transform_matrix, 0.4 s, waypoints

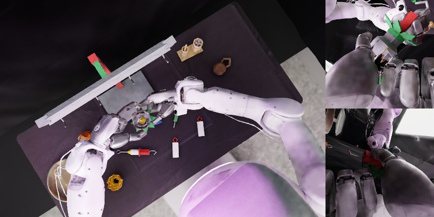R 433 65 201, -38 93 -1, -91 -37 21, 14, tips -47 -82 193, -45 -105 193, -27 -77 97, -7 -80 91, 11 -88 81. L 439 74 269, -34 -81 -47, 93 -38 -3, 79, tips -59 51 196, -60 143 197, -27 77 97, -6 80 92, 12 87 83. Camera 379 24 1045, 6 -5 -100, -58 -81 0
right matrix: -0.188 -0.907 -0.376 0.433 -0.086 -0.366 0.926 0.065 -0.978 0.207 -0.009 0.201; gripper: 0.014; thumb: -0.047 -0.082 0.193; index: -0.045 -0.105 0.193; middle: -0.027 -0.077 0.097; ring: -0.007 -0.080 0.091; little: 0.011 -0.088 0.081
left matrix: 0.155 0.926 -0.343 0.439 0.447 -0.375 -0.812 0.074 -0.881 -0.027 -0.473 0.269; gripper: 0.079; thumb: -0.059 0.051 0.196; index: -0.060 0.143 0.197; middle: -0.027 0.077 0.097; ring: -0.006 0.080 0.092; little: 0.012 0.087 0.083

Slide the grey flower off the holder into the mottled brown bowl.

right matrix: -0.188 -0.907 -0.376 0.433 -0.086 -0.366 0.927 0.065 -0.978 0.207 -0.009 0.201; gripper: 0.000
left matrix: 0.151 0.926 -0.345 0.438 0.442 -0.375 -0.815 0.073 -0.884 -0.029 -0.466 0.268; gripper: 0.066; thumb: -0.056 0.058 0.196; index: -0.057 0.137 0.197
